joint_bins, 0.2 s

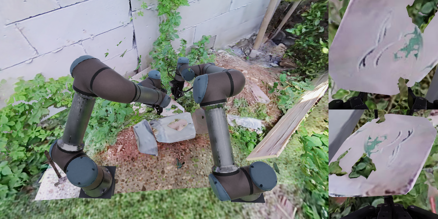R joints 104 -32 68 -105 -77 61, 617 -36 4, -38 14 -91, 71 67 -20, 0. L joints 52 -48 100 -128 -100 -164, 499 109 12, -29 2 -96, -76 -62 21, 65. Camera -194 9 1123, 54 3 -84, 3 -100 -2

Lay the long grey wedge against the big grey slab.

128 129 128 127 128 128 0 128 129 128 127 128 128 189
